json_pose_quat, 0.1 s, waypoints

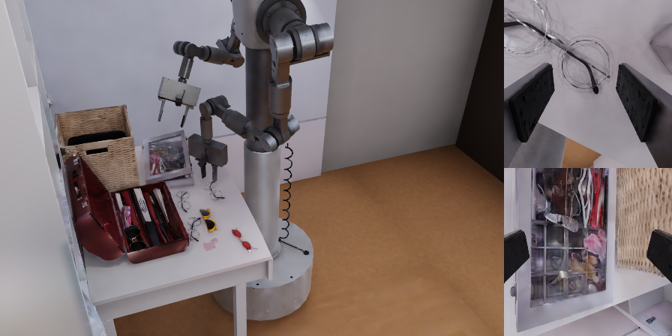R 352 -202 207, 40 35 -85, 91 -5 41, 94. L 242 41 58, 0 0 -100, 66 -75 0, 49. Base. Camera 547 1780 1303, -22 -79 -56, -96 27 0
{"right": {"position": [0.352, -0.202, 0.207], "rotation": [0.020, 0.670, 0.689, 0.276], "gripper": 0.094}, "left": {"position": [0.242, 0.041, 0.058], "rotation": [0.001, -0.936, -0.353, 0.000], "gripper": 0.049}, "base": [0.000, 0.000, 0.000]}

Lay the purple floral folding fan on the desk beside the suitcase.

{"right": {"position": [0.352, -0.201, 0.206], "rotation": [0.021, 0.668, 0.689, 0.279]}, "left": {"position": [0.277, 0.060, 0.096], "rotation": [0.002, -0.905, -0.426, 0.001], "gripper": 0.042}}
